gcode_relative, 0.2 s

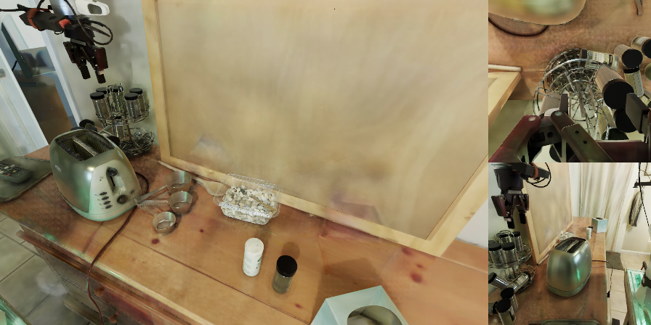R 555 180 302, 1 0 -100, -4 100 0, 61. Camera 95 -571 544, 74 34 -58, 46 -89 6

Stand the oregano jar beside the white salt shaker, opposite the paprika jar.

G91 G1 X2.8 Y11.0 Z1.7 A0.1 B0.0 C-0.6 S60.9
